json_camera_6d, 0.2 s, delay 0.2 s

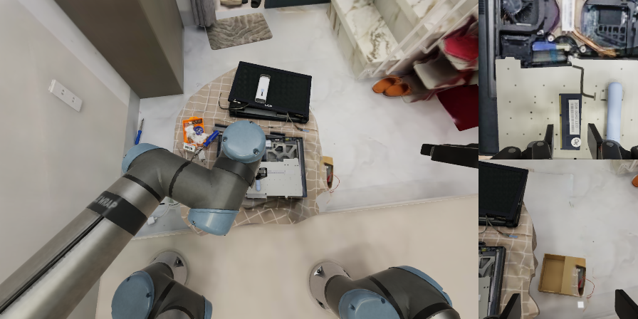R 407 -20 325, 6 -21 98, 100 3 -5, 87. L 17 66 573, 3 32 95, 100 -2 -3, 36. Camera 628, -3 -32 -95
{"right": {"position": [0.407, -0.020, 0.325], "rotation": [0.017, -0.978, -0.207, 0.998, 0.028, -0.052], "gripper": 0.087}, "left": {"position": [0.017, 0.066, 0.573], "rotation": [-0.011, -0.948, 0.318, 0.999, -0.020, -0.026], "gripper": 0.036}}

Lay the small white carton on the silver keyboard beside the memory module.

{"right": {"position": [0.407, -0.020, 0.325], "rotation": [0.017, -0.978, -0.207, 0.998, 0.028, -0.052], "gripper": 0.088}, "left": {"position": [0.017, 0.061, 0.558], "rotation": [-0.011, -0.948, 0.319, 0.999, -0.020, -0.026], "gripper": 0.036}}
